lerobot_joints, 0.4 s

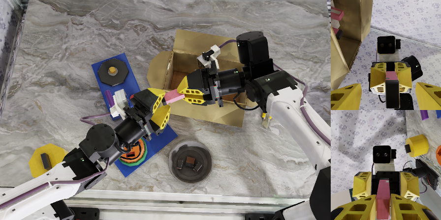R joints 21 95 71 -19 -74 62, 294 -19 261, -16 97 -19, -22 -22 -95, 13. L joints -49 68 28 38 -4 -107, 271 27 253, 72 -69 -3, 23 20 95, 54. Camera -3 -5 935, 35 3 -94, 4 -100 -2
{"right_j1.pos": 20.8, "right_j2.pos": 94.7, "right_j3.pos": 70.7, "right_j4.pos": -19.3, "right_j5.pos": -74.2, "right_j6.pos": 62.2, "right_grip.pos": 14, "left_j1.pos": -48.9, "left_j2.pos": 67.9, "left_j3.pos": 28.2, "left_j4.pos": 38.3, "left_j5.pos": -3.6, "left_j6.pos": -107.3, "left_grip.pos": 59}

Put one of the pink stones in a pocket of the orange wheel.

{"right_j1.pos": 20.8, "right_j2.pos": 94.7, "right_j3.pos": 70.7, "right_j4.pos": -19.4, "right_j5.pos": -74.2, "right_j6.pos": 62.2, "right_grip.pos": 0, "left_j1.pos": -48.7, "left_j2.pos": 68.1, "left_j3.pos": 28.3, "left_j4.pos": 39.2, "left_j5.pos": -3.4, "left_j6.pos": -107.3, "left_grip.pos": 60}
